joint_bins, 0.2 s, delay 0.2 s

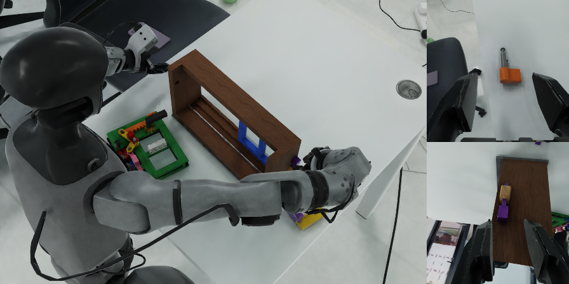R joints -89 -64 126 56 -98 34 -74, 343 -232 151, 18 56 -81, -98 10 -16, 32. L joints -30 52 -21 19 -45 21 -4, 397 242 55, 85 -16 -51, -22 -97 -7, 57. Camera -168 -475 1054, 40 38 -84, 69 -72 0

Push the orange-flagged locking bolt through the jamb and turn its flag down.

128 128 128 128 128 128 128 104 129 127 128 129 126 130 129 185
